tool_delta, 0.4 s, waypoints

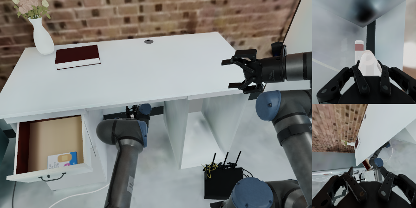R 225 401 595, -81 40 42, 41 91 -8, 88. L -166 1140 1155, -33 76 56, -21 -64 74, 60. Camera 603, 0 66 75, 100 0 0

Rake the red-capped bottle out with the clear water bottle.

R500500500 L496509527504500501461
